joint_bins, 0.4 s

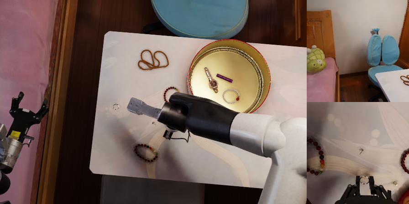R joints 101 12 -129 -94 108 53 -7, 347 -33 31, 0 0 -100, 95 -33 0, 20. L joints 37 21 -37 -123 -31 23 -29, 374 391 181, 94 -17 -28, -17 -99 3, 69. Camera 216 14 1303, 16 2 -99, 10 -100 0

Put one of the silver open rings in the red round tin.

164 142 120 137 52 131 229 0 128 128 128 128 128 128 128 255
